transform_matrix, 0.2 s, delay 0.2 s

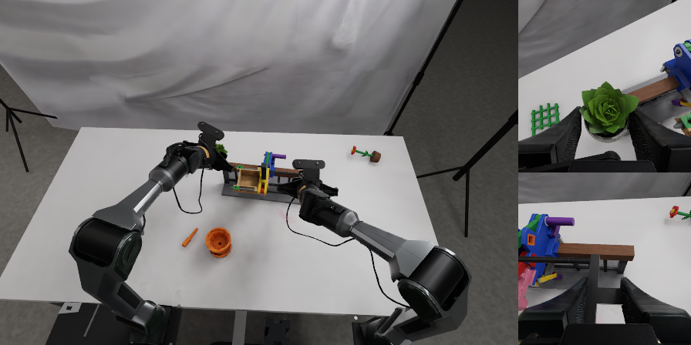R 372 -95 192, 72 -1 -69, -3 -100 -1, 33. L 448 175 211, 65 -18 -74, -40 -90 -14, 49. Camera -98 10 910, 57 4 -82, 6 -100 0
right matrix: 0.691 -0.028 0.722 0.372 -0.030 -0.999 -0.010 -0.095 0.722 -0.015 -0.691 0.192; gripper: 0.033
left matrix: 0.642 -0.404 0.652 0.448 -0.389 -0.904 -0.177 0.175 0.661 -0.140 -0.738 0.211; gripper: 0.049

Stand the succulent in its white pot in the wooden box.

right matrix: 0.691 -0.027 0.723 0.372 -0.028 -1.000 -0.010 -0.095 0.723 -0.013 -0.691 0.192; gripper: 0.019
left matrix: 0.499 -0.703 0.506 0.383 -0.498 -0.711 -0.497 0.084 0.709 -0.004 -0.705 0.269; gripper: 0.034
